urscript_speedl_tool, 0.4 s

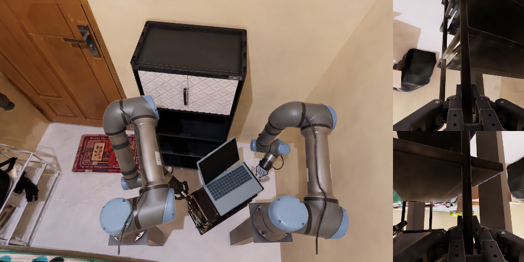R 392 1373 428, -55 42 -72, 79 0 -61, 15. L -27 1356 327, 67 57 -47, 58 0 82, 15. Camera 1870, 2 86 51, 100 -2 0

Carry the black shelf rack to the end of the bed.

speedl(in_tool([-0.008, 0.004, 0.008, 0.03, 0.00, 0.02]), a=5) # right
rq_move(254) # right
speedl(in_tool([0.003, 0.001, -0.009, 0.03, -0.01, 0.02]), a=5) # left
rq_move(255) # left
